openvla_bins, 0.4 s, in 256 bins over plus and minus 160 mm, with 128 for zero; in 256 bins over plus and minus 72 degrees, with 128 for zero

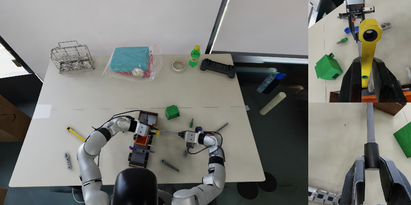R 147 164 1002, -73 -7 68, 16 -98 7, 18. L 6 136 921, 89 26 37, -26 96 -3, 14. Camera 995, 1 -48 -88

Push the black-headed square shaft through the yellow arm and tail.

127 129 128 128 128 128 0 128 128 128 128 128 128 0
